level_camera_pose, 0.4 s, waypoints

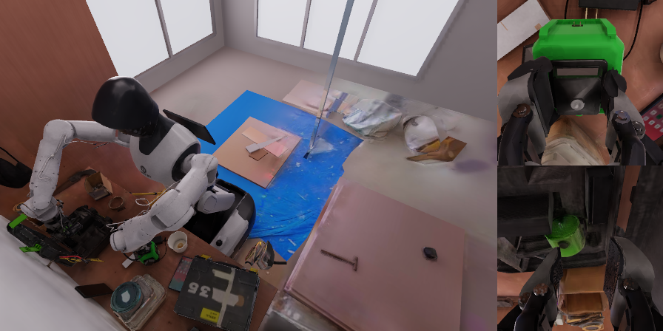R -908 1117 537, -12 99 -1, -48 -7 -87, 37. L -510 1164 469, -9 97 24, 93 0 37, 38. Camera 1278, 0 76 65, 100 0 0
R273779384488599499452493413037 L373791367491597524593500537038

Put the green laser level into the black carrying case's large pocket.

R273779384487599499452493413037 L372785367490596524593500537000
